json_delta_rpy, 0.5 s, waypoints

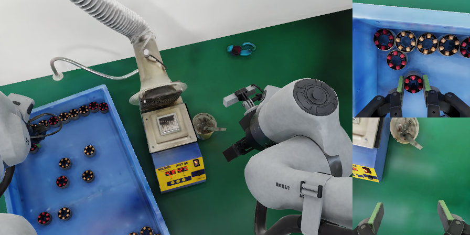R 459 -224 173, 23 5 -97, 25 -97 1, 90. L 698 359 31, 17 7 -98, 28 -96 -2, 34. Camera 184 39 893, 49 -14 -86, -28 -96 0

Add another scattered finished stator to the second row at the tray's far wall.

{"right": {"position": {"x": 0.0, "y": 0.1, "z": -0.1}}, "left": {"position": {"x": 7.3, "y": -4.4, "z": -9.3}, "rotation": {"roll": -1.1, "pitch": 0.1, "yaw": -0.8}, "grip": 0.06}}
